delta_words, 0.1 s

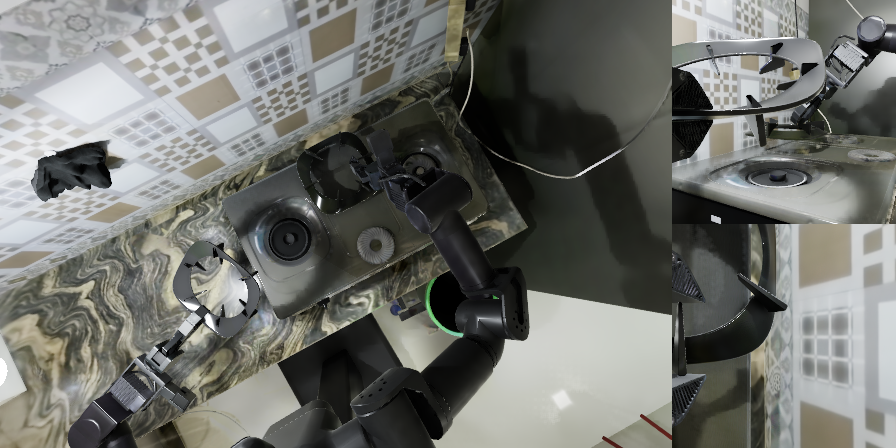R 75 908 288, -29 77 57, 89 0 45, 56. L -347 853 -142, 63 6 78, -3 100 -5, 7. Camera 1146, -1 100 10, 100 1 0

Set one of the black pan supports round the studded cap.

R right 20 away 11 tipaway 1 cw 1 tipleft 1 close 41 L tipaway 0 close 7
